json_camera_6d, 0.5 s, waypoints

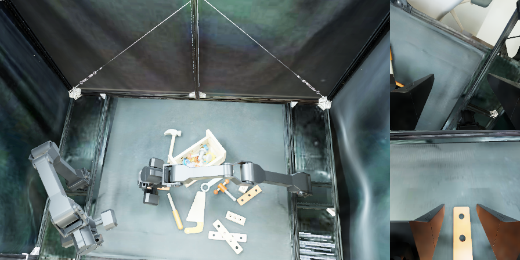R -208 225 1354, -61 24 75, 10 -92 37, 51. L -349 362 1140, 10 49 87, -92 37 -10, 84. Camera 1373, -3 -38 -92
{"right": {"position": [-0.208, 0.225, 1.354], "rotation": [-0.784, -0.305, -0.541, 0.102, -0.922, 0.373], "gripper": 0.051}, "left": {"position": [-0.349, 0.362, 1.140], "rotation": [0.370, 0.789, -0.491, -0.923, 0.370, -0.103], "gripper": 0.084}}

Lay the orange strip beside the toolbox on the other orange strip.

{"right": {"position": [-0.204, 0.232, 1.382], "rotation": [-0.808, -0.293, -0.512, 0.101, -0.924, 0.369], "gripper": 0.051}, "left": {"position": [-0.349, 0.362, 1.139], "rotation": [0.371, 0.787, -0.492, -0.923, 0.371, -0.103], "gripper": 0.086}}
